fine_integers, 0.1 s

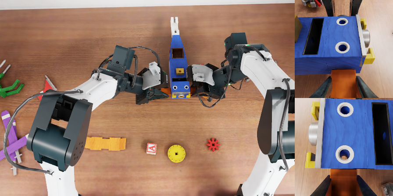R 358 -136 81, -4 64 -77, 100 0 -5, 26. L 358 -38 80, -3 -86 -51, -100 1 5, 26. Camera 24 20 904, 36 0 -93, -3 -100 -1
35808,-13575,8059,-18207,-17919,-6019,2571,35821,-3842,8044,16016,-15621,8480,2570

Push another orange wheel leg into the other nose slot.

35578,-13520,7387,-18311,-18076,-5976,0,35591,-3725,7297,15961,-15719,8628,0
